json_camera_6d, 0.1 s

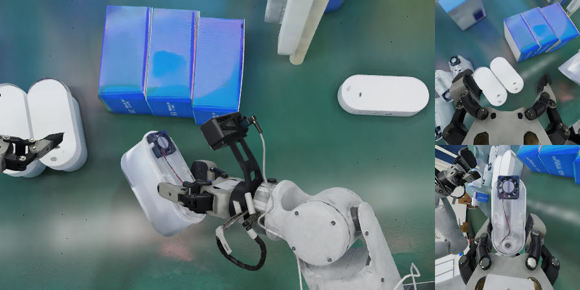R -61 57 743, -82 -18 54, 57 -20 80, 70. L -295 -44 740, 34 -59 73, 90 42 -9, 120. Camera 913, 0 -20 -98
{"right": {"position": [-0.061, 0.057, 0.743], "rotation": [0.038, -0.962, -0.271, 0.566, -0.203, 0.799], "gripper": 0.070}, "left": {"position": [-0.295, -0.044, 0.740], "rotation": [0.258, -0.693, -0.673, 0.904, 0.420, -0.086], "gripper": 0.120}}

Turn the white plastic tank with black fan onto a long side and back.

{"right": {"position": [-0.062, 0.060, 0.751], "rotation": [-0.056, -0.935, -0.351, 0.654, -0.300, 0.695], "gripper": 0.029}, "left": {"position": [-0.295, -0.044, 0.740], "rotation": [0.258, -0.693, -0.673, 0.904, 0.420, -0.086], "gripper": 0.120}}
